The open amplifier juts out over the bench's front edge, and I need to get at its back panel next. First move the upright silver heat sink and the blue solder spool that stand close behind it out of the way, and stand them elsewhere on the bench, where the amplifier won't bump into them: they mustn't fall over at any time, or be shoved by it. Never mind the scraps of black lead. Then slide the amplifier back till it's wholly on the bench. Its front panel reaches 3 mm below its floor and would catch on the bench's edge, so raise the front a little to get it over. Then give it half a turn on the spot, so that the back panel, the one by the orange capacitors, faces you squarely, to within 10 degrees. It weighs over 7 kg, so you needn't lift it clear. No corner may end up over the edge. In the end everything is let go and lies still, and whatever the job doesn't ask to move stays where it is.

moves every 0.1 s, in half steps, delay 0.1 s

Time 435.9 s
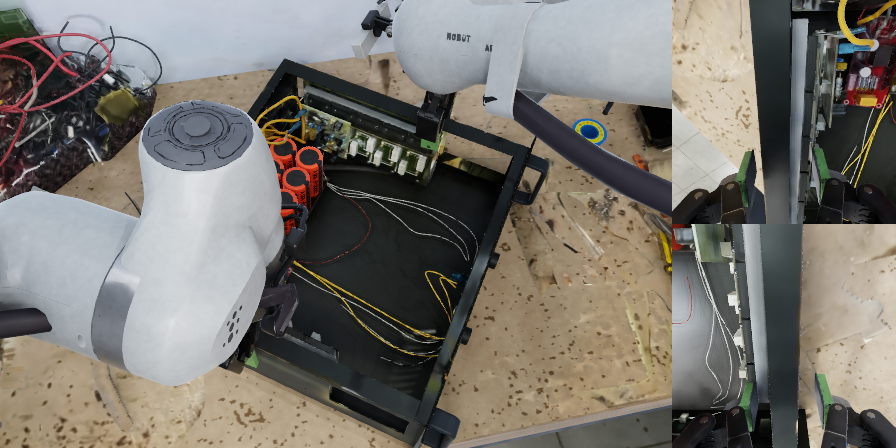C561 R532665381500600499538501592053e580556281 L478662307500600497538503593053e444529217

R491500492 L503504496
R486500498502500500500 L499506494502500500500
R483500503 L497508493506500499500
R485500504 L497506493
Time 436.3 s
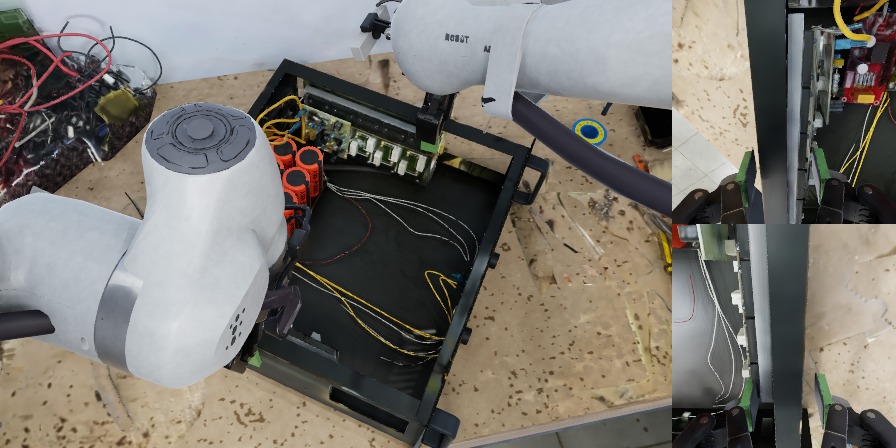C561 R532665380500600498538502593053e580556281 L479662307500600498538502592053e444529217

R489502506 L495502493
R493502507 L495498493
R494502509 L495494495
R494502509 L494494497
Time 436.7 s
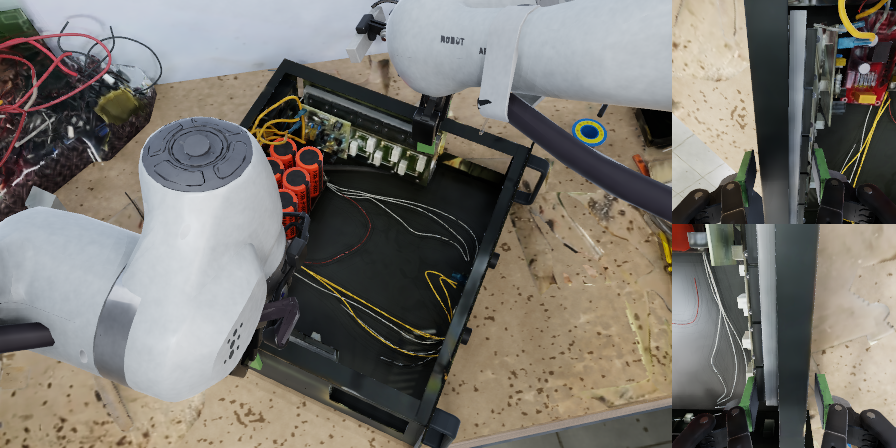C561 R531665380500600498537502593053e580556281 L479663307501600500538500592053e444529217

R494502509 L496496497
R494502509
R494502509
R497502508
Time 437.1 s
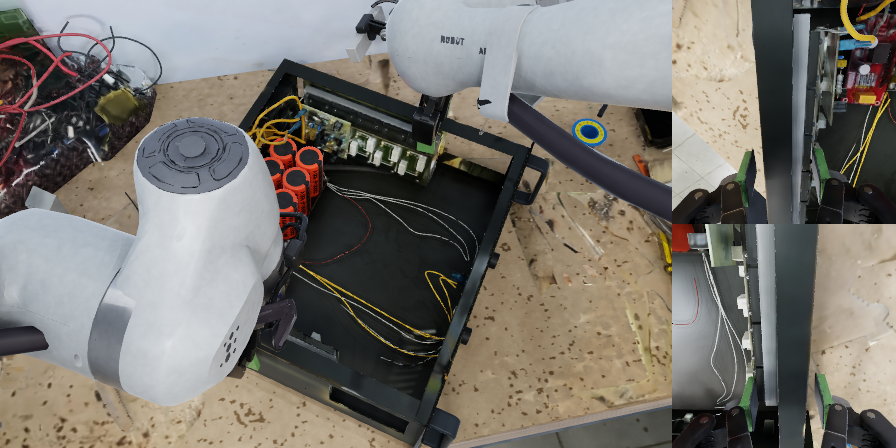C561 R531665380500600498537501593053e580556281 L479662306501600500538500592053e444529216

R497502506
R499502506
R499502504
R499502504
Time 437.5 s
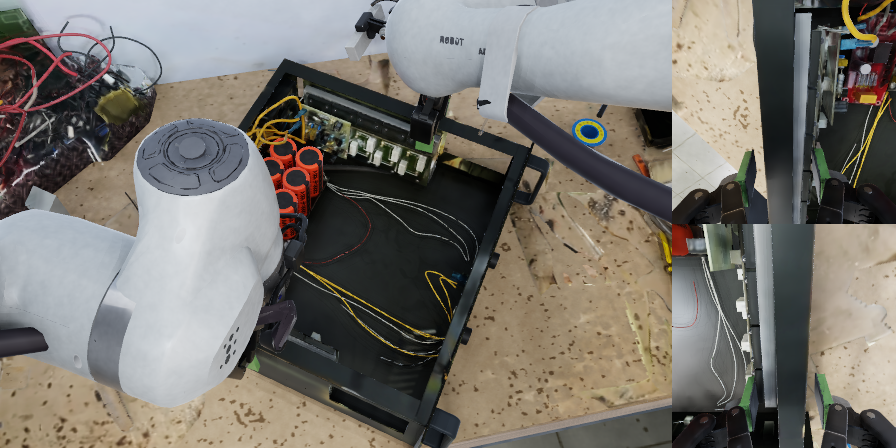C561 R530665380500600499538501592053e579556281 L479662306501600500538500592053e444529215

R499502504
R499502504
R499504504
R499504504
R499504504
R502504502
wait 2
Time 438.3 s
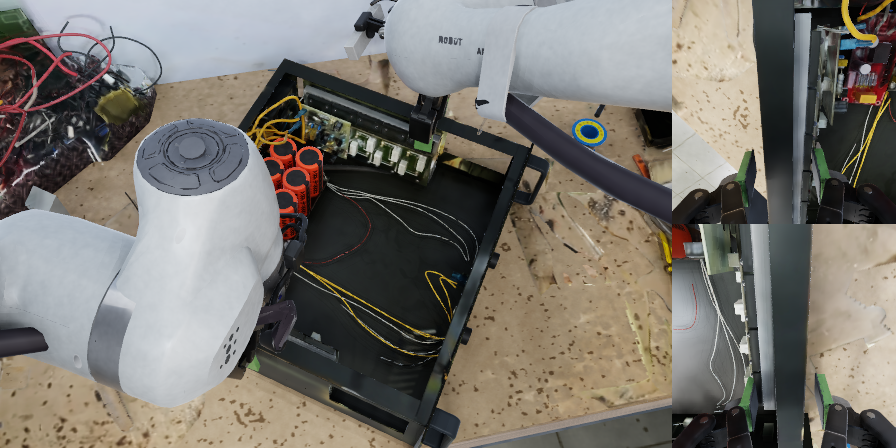C561 R530665381500600499538501592053e579556281 L479662306501600500538500592053e444529215

hold
hold
hold
R502498500502500500460 L500502502500500502460
R502498500502500500460 L500502502500500502460
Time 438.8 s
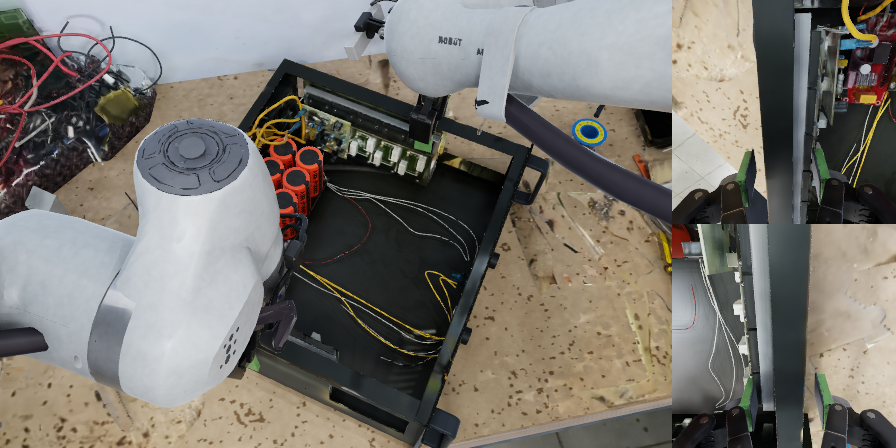C561 R530666381500600499538501592053e579556281 L479662306501600500538500592052e444529215

R500498500502500500460 L500502502500498502460
R505500505504500501463 L500502500500498500464
R505500505504500501463 L500502500500498500466
R505500505504500501463 L500502500500498500466
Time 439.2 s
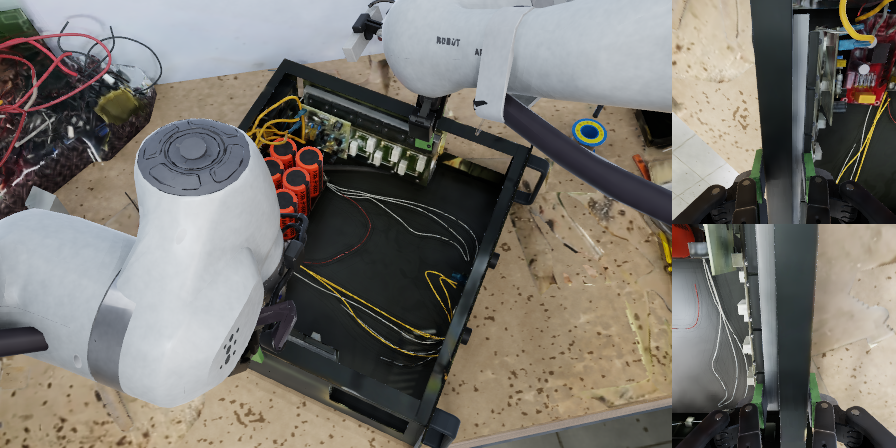C561 R530665380500600498538501592037e579556281 L479662306500600501539499592034e444529215

R505500505 L500502500500498500466
R505500505
R505500505
R505500505
R505500505
R505500505
R505500505
R505500505
R505500505
R505500505
R505500505
R505500505
R505500505
R505500505
R505500505
R505500505
R505500505
R505500505
R503492505 L500496502
R501484504506500499490 L501490506500498502490
R501476506 L501484508
R501470508 L500480510
R496462510506500499490 L504474511
R492454511506500499490 L506470511
R490448513506500499490 L508464511
R486440514506500499490 L510460512
R483434516506500499490 L512454512
R479426519506500499490 L514450512
R476418521506500499490 L516444513502498500490
R472412522506500499490 L518438513
R468404523508500499490 L520434513
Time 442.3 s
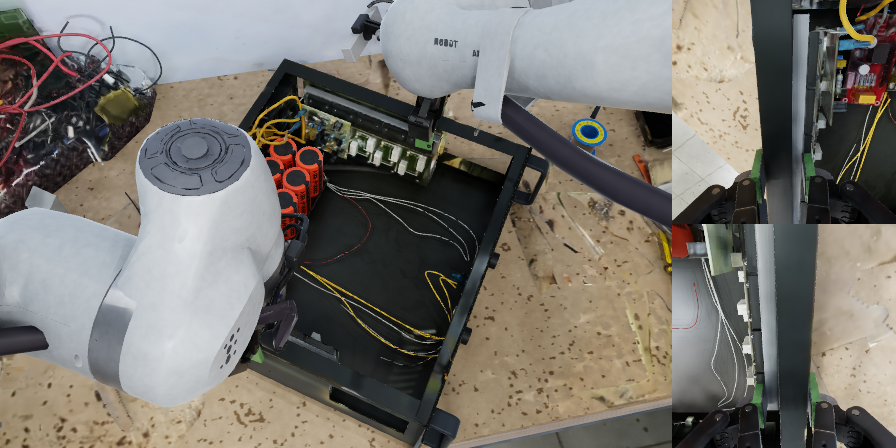C561 R530665380501600499538501592037e579557281 L479662306500600500539500592034e444529216

R466398525508500501490 L522428514
R462398524508498503490 L524430512
R459398526508498503490 L525430510
R458398524508498503490 L527430508
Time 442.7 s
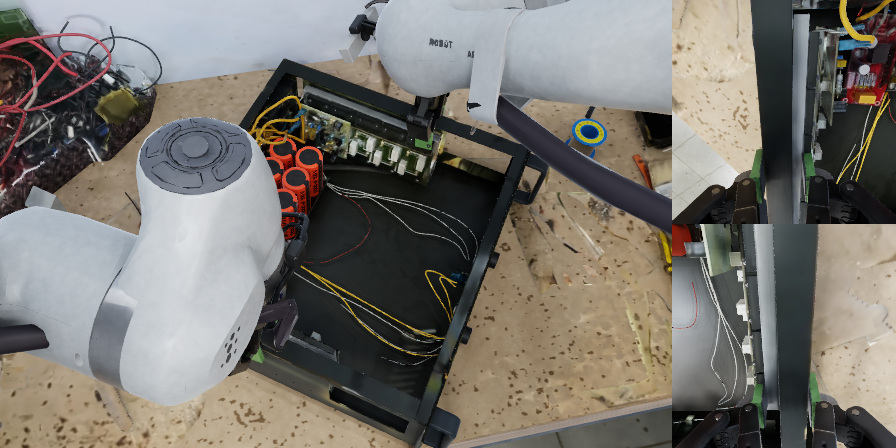C561 R530665380503600498538501592037e578557281 L479662306500600500538500592034e444529216

R454396523507500505490 L527430506
R452396523507500505490 L530430505
R450396520507500505490 L530430503
R450396520509500506490 L532430501
